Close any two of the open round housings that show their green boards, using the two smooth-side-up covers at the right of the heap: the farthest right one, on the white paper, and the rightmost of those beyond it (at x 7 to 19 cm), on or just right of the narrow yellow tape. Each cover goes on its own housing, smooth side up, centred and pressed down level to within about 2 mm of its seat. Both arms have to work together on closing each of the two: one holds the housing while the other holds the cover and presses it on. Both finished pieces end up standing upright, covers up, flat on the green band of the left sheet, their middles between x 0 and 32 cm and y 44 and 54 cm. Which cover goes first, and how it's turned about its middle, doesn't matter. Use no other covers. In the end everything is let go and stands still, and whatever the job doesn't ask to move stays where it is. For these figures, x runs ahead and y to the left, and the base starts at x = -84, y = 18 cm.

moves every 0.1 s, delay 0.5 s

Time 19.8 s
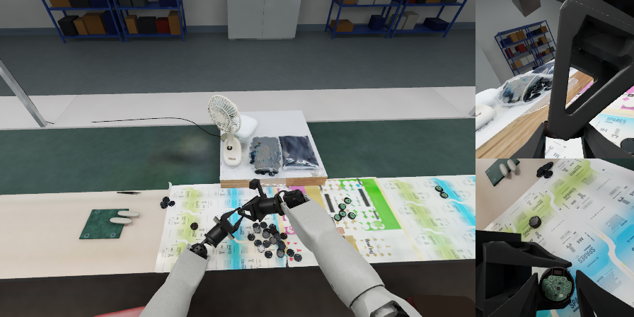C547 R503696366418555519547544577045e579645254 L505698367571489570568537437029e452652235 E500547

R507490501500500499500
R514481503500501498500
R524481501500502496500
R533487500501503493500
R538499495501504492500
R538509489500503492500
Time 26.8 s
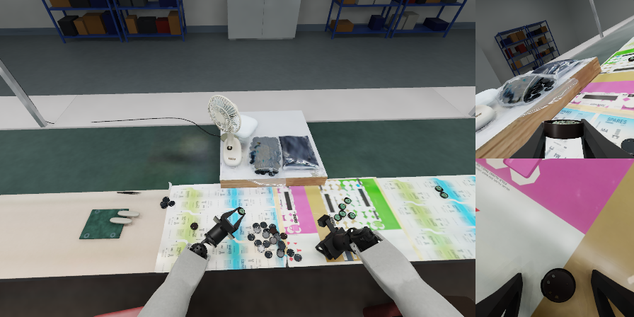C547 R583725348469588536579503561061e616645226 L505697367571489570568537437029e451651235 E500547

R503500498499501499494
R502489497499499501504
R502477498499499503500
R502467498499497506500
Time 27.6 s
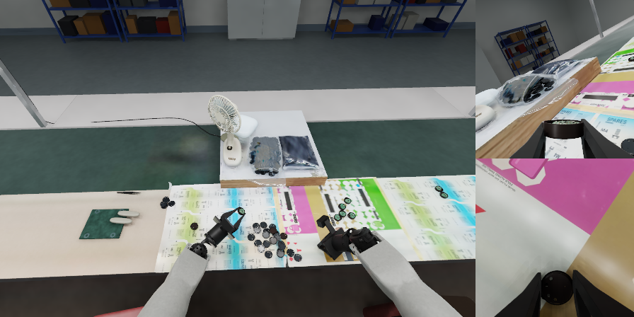C547 R581723346467588535578505562028e618644225 L505697367571489570568537437029e451651235 E500547

R476470510500496510500
R469474512500496511500
R467478512500496510500
R464480513500496510500
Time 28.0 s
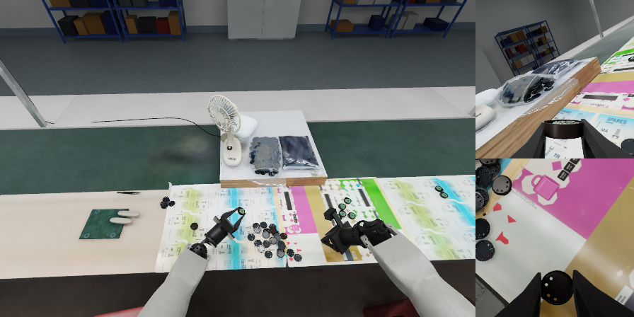C547 R582709346455584531574515565028e622641225 L505697367571489570568537437029e451651235 E500547

R465482513500496510500
R466484513499496511500
R465483513499495511500
R465482513500496510500
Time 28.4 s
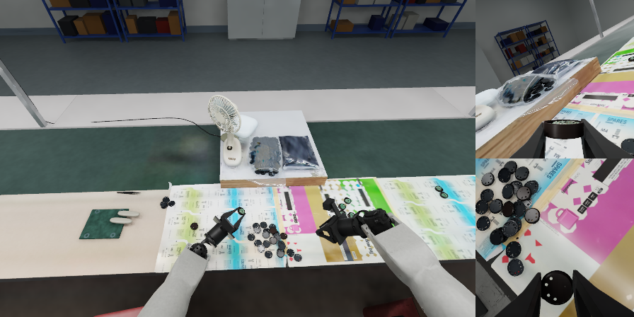C547 R571700350443577529568524569028e621641229 L505697367571489570568537437029e451651235 E500547

R466481514500496510500
R465482513500496511500e487499521
R466483513500496510500
R468482514500496509500
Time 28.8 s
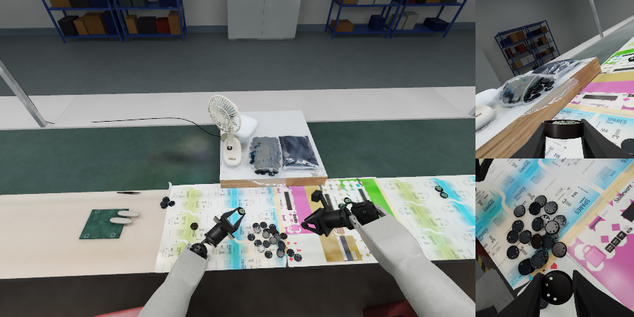C547 R557695354432569524560534572028e616642236 L505697367571489570568537437029e451651235 E500547

R467481514500496509500
R466481514500498506500
R464482512
R464483511
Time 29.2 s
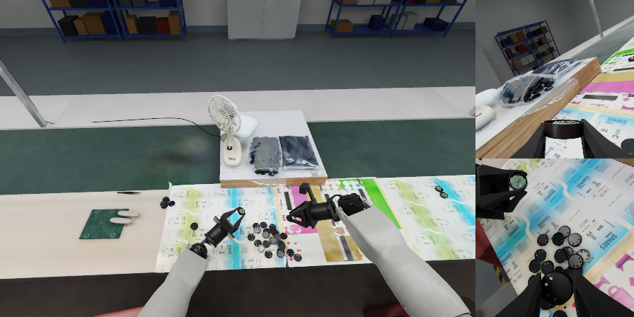C547 R543690358422560519551542575028e609643243 L505697367571489570568537437029e451651235 E500547

R465482512
R465487512
R467492510
R478496505
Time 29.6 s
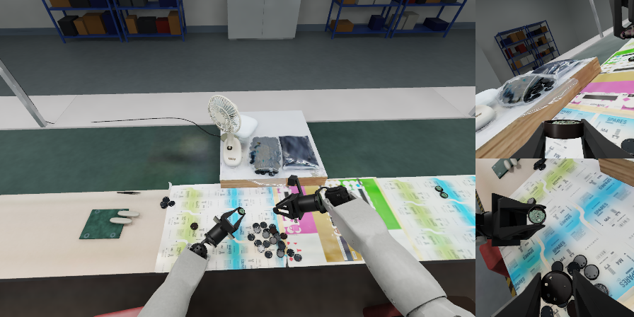C547 R531685363418554517546546576028e602643250 L505697367571489570568537437029e451651235 E500547

R483502502
R487509500
R489511500
R488506500
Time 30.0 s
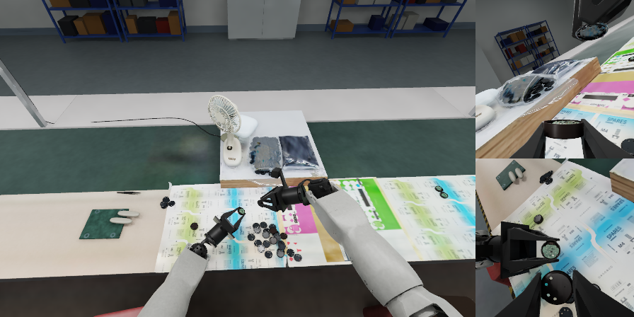C547 R517681368417553517546546576028e594643254 L505697367571489570568537437029e451651235 E500547

R492501500
R495501500
R497501501
R497504500e502498503
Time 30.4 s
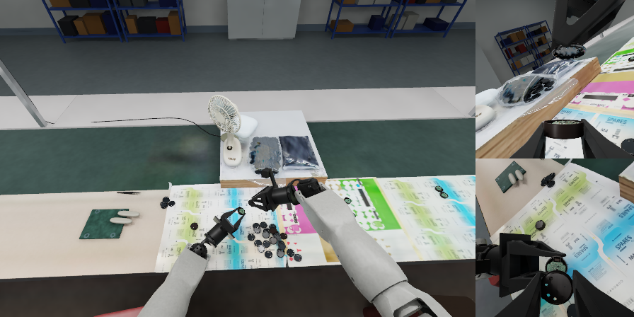C547 R511685368417554517546546576028e589643256 L505697367571489570568537437029e451651235 E500547

R497504500e502498503
R497502500
R498502501
hold
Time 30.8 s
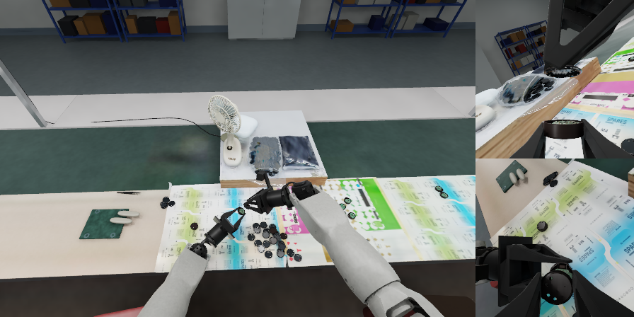C547 R508686367417553517545547576028e587644256 L505697367571489570568537437029e451651235 E500547

R499497501
R500496501
R500496501
R501497501
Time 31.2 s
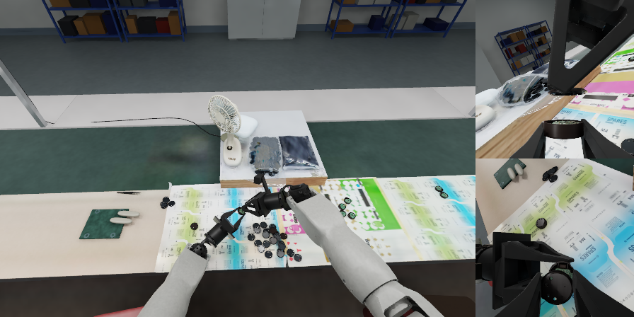C547 R506690367417554516545546576028e586643256 L505697367571489570568537437029e451651235 E500547

R501498501
hold
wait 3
R499502501
R498505502
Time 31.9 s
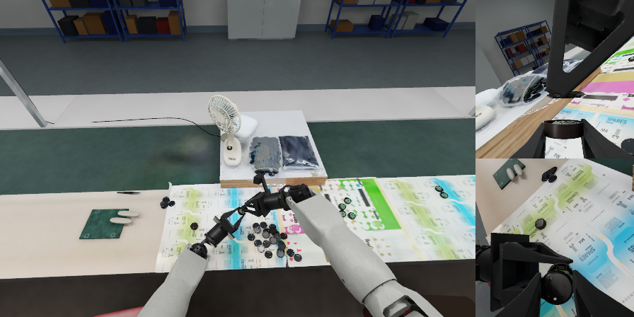C547 R506690367417554516545546576028e586643257 L505697367571489570568537437029e451651235 E500547

R497506501
R496504500
R496502500
hold
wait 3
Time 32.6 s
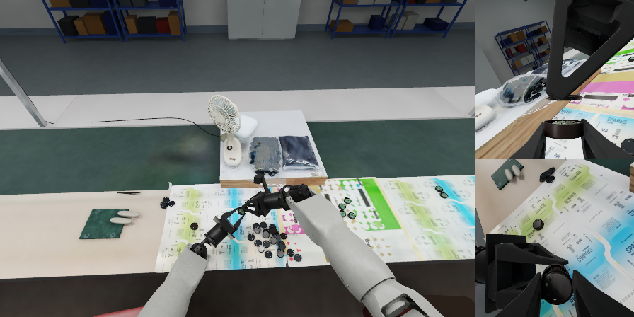C547 R506691368417553517545546576028e585643257 L505697367571489570568537437029e451651235 E500547

R499502499
R498503498
R497504498
R497505498
R496506498
R497507498
R496506498
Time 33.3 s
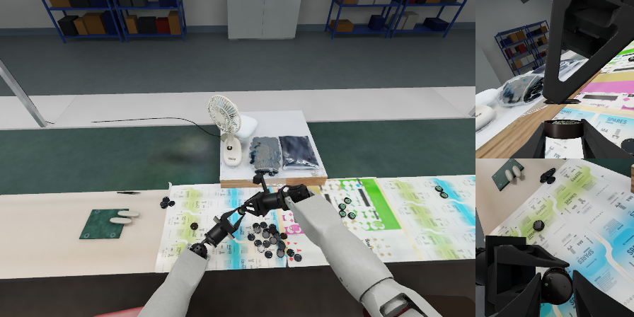C547 R505691368417553517545547576028e585643258 L505697367571489570568537437029e451651235 E500547

R495507498
R495507497
R495507497
R496504498
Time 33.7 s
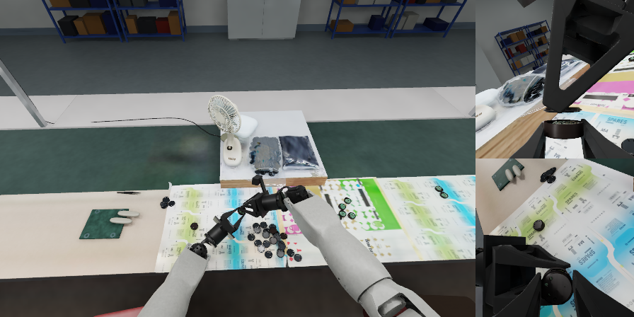C547 R504693367417553517545547576028e584643258 L505697368570489570568537437029e451651235 E500547

R498503498
R499503498
R499503498
R499503498
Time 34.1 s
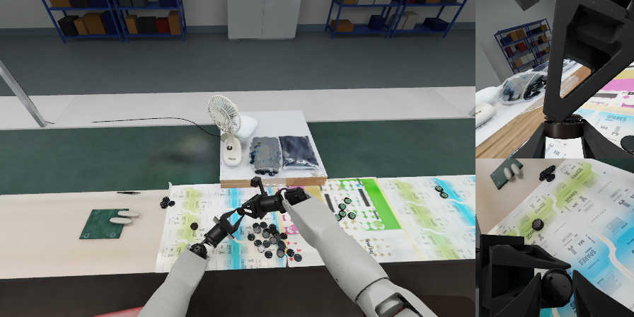C547 R503695367417553517545547576028e583643258 L505698368570490570568537437029e450651235 E500547

R499503498
R499502498
R500502498
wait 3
R502498499 L500500499500500500522
R504495500 L500500500500500500522
R504496500 L500501500500500500515
R504496503 L499503499
R503496504 L490504490498498499500
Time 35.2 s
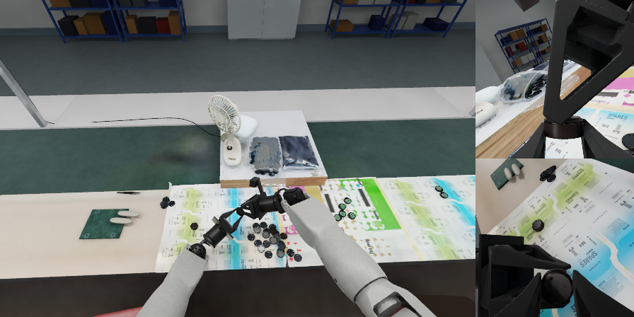C547 R502695367417553517545546576028e582643258 L504698368570490571568537437029e450651235 E500547

R502496504 L481505482497497499500
R505489504501499498500 L476508473495497498500
R508481504502497495500 L468514471494496499500
R494485501504496493500 L467512471495496499500
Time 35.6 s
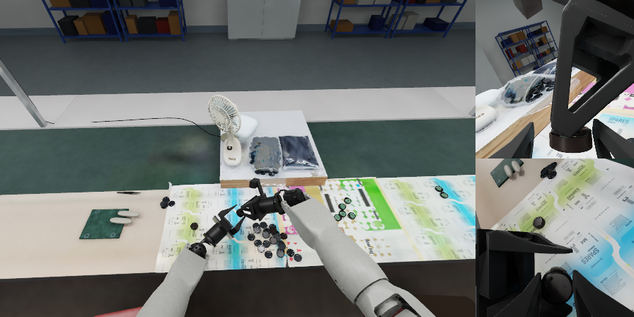C547 R503696366417553516545547576028e583644257 L504697368570489570568537437049e450652234 E500547

R478491499505495492500 L471509472495496499500
R465499493505494492500 L473505473495496498500
R459501489504493493500 L473505472495496498500
R462501492504494492500 L472506471495496499500
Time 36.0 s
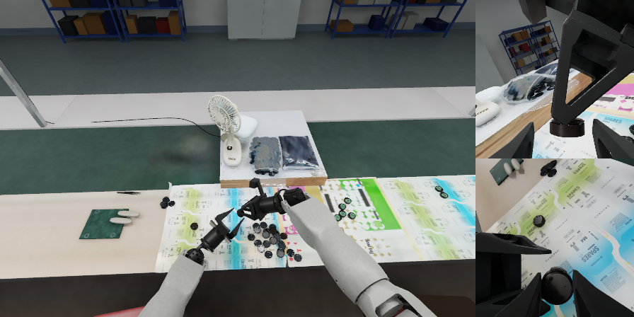C546 R503696369418555515545546576028e583644260 L500697365568488572571533438049e446654230 E500547

R466501496504494492500 L471506471495496499500
R467499498505494492500 L472505472495497498500
R466500497505495492500 L472504472495497498500
R465501494504495492500 L473503472495496499500
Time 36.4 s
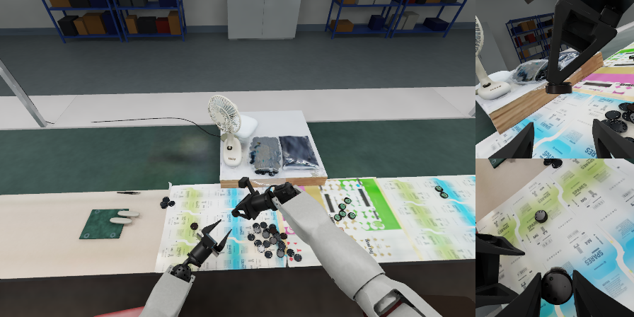C546 R496695366425564513544536582028e582643262 L489700355564491577576527440049e439654218 E500547

R464502493504494492500 L473502471496496499500
R464502494504494491500 L474502471495496499500
R465500496504494492500 L474502471495497499500
R465501496504494492500 L473499471495497498500
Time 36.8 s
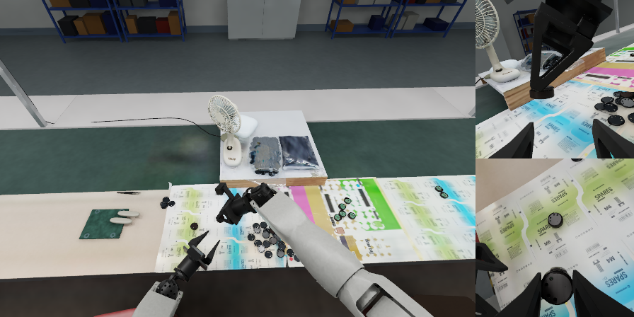C546 R480697362433574510540524589028e574642266 L478700344559494581580520443049e432652204 E500547

R465503496505494492500 L472499472495496498500
R467509495504494492500 L474499471495496499500e490488469
R468513495504494492500 L475500470495497499500
R474519498503497495500 L476499470495497498500
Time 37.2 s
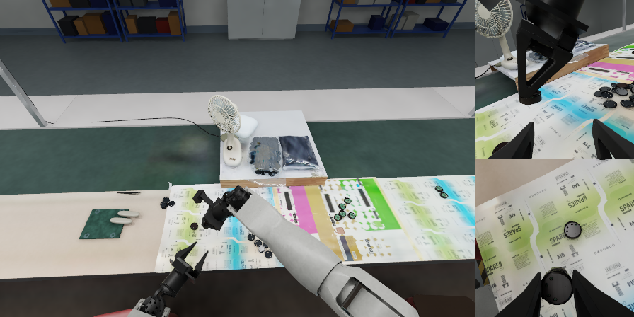C546 R468700358441581508535516592028e566640269 L469700334555497583582516446049e427649194 E500547

R478523499 L476499470495497498500
R486529498 L474498471495496499500
R494531499 L475499473495497499500
R498520501e487492505 L485500481497498499500
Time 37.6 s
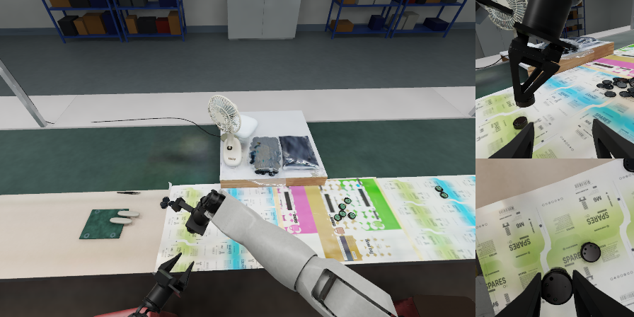C546 R454706354453588508527505596028e553636272 L457698324549500587587510451049e421644182 E500547

R498512502e491492506 L487500484497498499500
R499506507 L487499485497498499500
R498504508 L486497487
R498505504 L488501487497499500500
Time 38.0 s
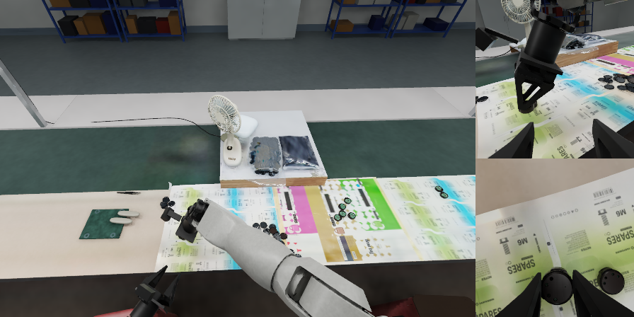C546 R448718352454588509525504597028e543633272 L448696313546504589589504454049e417639172 E500547

R497502502 L492501492
R498500502 L494501493
L494500494499499500500
L493499494
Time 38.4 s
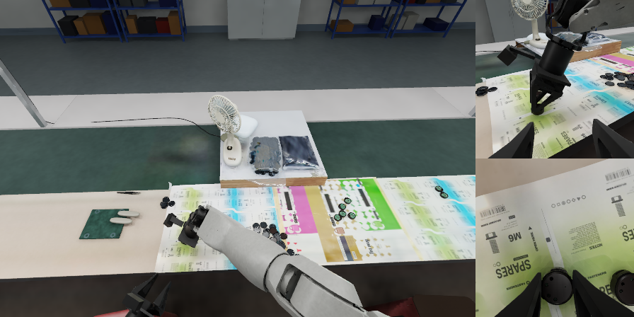C546 R449723352455589509525503597028e539631273 L444695308544505590590502456049e415635167 E500547

L492500492499499500500
Re504497505 L493500492498499499500
Re504497506 L493500493
R502499502 L495500496
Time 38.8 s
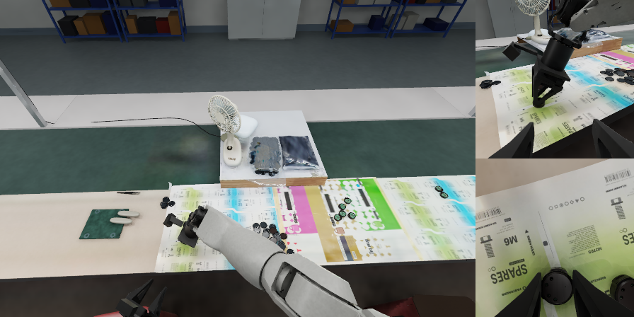C546 R448724353454589509525503597028e537630274 L442696305543508590590501457049e414633165 E500547

L496500498
L498500499
L498500499
L498501499
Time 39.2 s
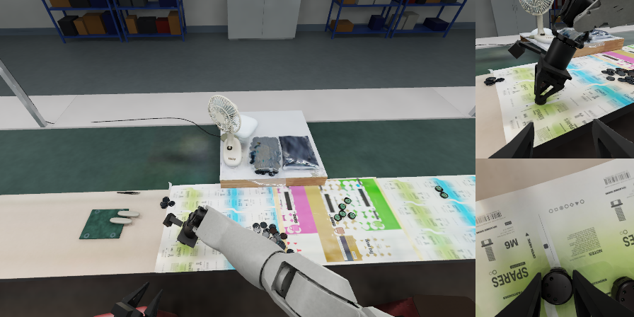C546 R447724353454588509526503597028e537630274 L439695303542508591591499458049e413631163 E500547

L498501499
hold
hold
hold
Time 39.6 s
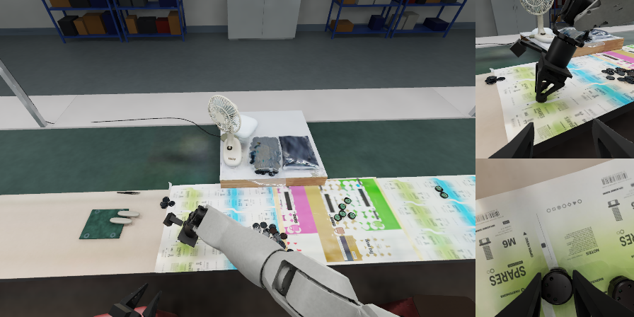C546 R448724353454588509526503597028e538629275 L439695302542508590591499458049e412631162 E500547

hold
hold
R500500500500500500522
R500500500500500500522
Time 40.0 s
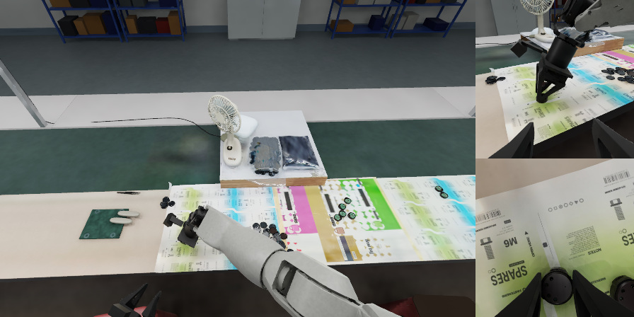C546 R448724353454588509526504597028e538629275 L438695302542509590591499458049e412630162 E500547

R500500500500500500514
hold
hold
hold
hold
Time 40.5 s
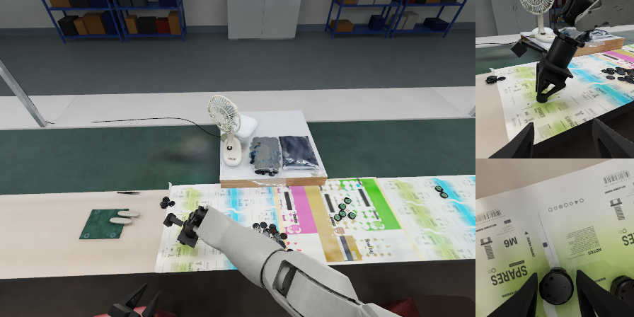C546 R448724353454588509526504597047e538629275 L438695302542509590591499458049e412630162 E500547

R499488500
R499476501
R502468502501501500500
R506467501
R518475502500502500500
R528483504
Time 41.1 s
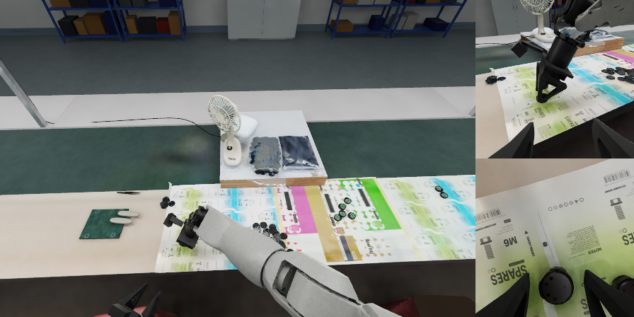C546 R448724353454588509526504596048e539630275 L438695302542509590591499458049e412630162 E500547

R538493506500502499513
R543501507500503499513
R542503506499503500507
R540503504e535503500
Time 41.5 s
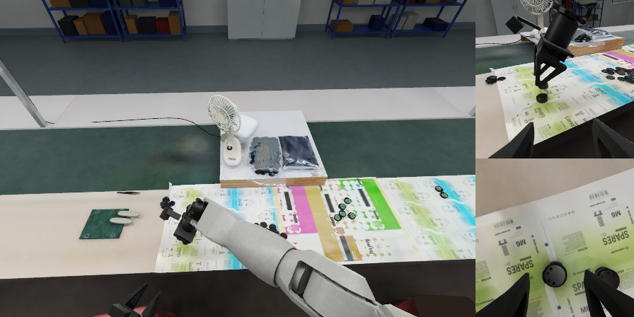C546 R448711353454588510526502596048e548632276 L438695302542509590591499458049e412630162 E500547

R539502504500502499500e534501500
R539500507
R538499508501502499500
R538500507
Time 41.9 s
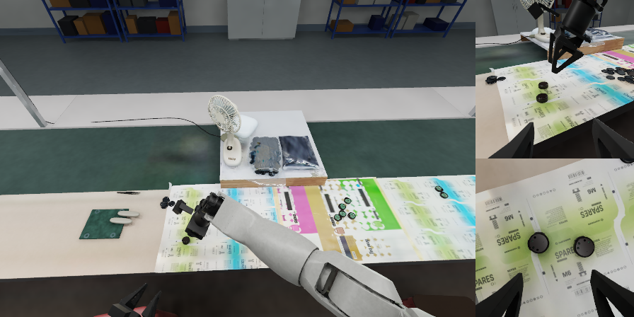C546 R461707356454588512529502596060e561635276 L438695302542509590591499458049e412630162 E500547

R538501505499502500500
R539501505
R539501506500502500500
R538501506
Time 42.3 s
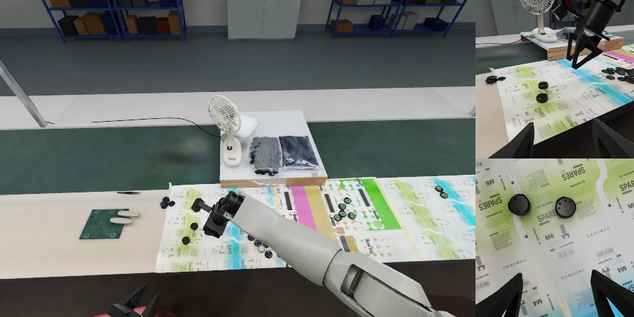C546 R478707359456589514532502595060e575635275 L438695302542509590591499458049e412630162 E500547

R538501505500502500500
R537500505
R538500505500502500500
R538500505500502500500
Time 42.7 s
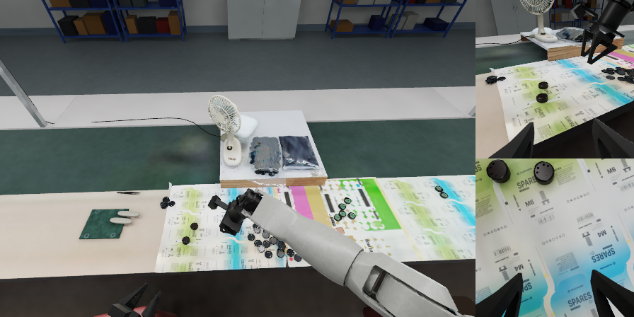C546 R492707361456589514534502594060e586635274 L438695302542509590591499458049e412630162 E500547

R538500505500502500500
R538501505500502500500
R538501506500502500500
R537501505500502500500
